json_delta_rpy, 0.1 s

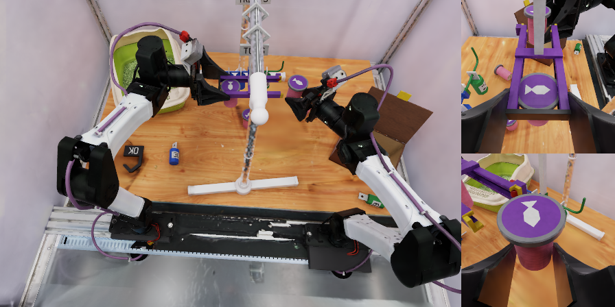R 323 -131 296, 73 68 -2, 68 -73 1, 39. L 311 63 332, 6 -100 0, -100 -6 0, 64. Camera -193 27 921, 46 2 -89, 6 -100 1

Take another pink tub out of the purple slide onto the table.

{"right": {"grip": 0.28}, "left": {"grip": 0.54}}
